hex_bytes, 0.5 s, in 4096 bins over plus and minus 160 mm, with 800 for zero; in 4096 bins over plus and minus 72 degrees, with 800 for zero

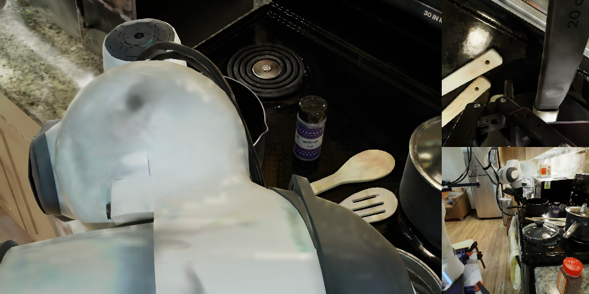R -66 748 579, 4 99 17, -97 0 25, 75. Camera 832, 0 74 68, 100 0 0

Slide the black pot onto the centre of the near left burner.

801800800800800800278
